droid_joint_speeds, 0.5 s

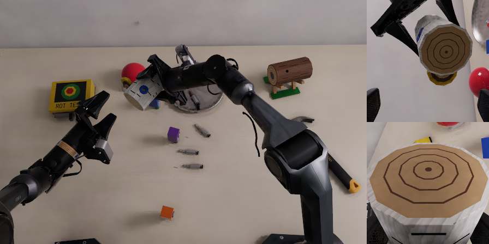R joints 21 128 -108 55 47 27, 437 91 191, 19 80 -57, -35 -49 -80, 70. L joints 3 90 -23 44 -62 69, 355 193 214, 83 -55 -9, -7 5 -100, 97. Camera 1 1 876, 43 0 -90, -2 -100 0

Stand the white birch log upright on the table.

[0.04, 0.14, -0.13, 0.18, 0.05, -0.07, 0.50, 0.00, 0.00, 0.00, 0.00, 0.00, 0.00, 0.02]
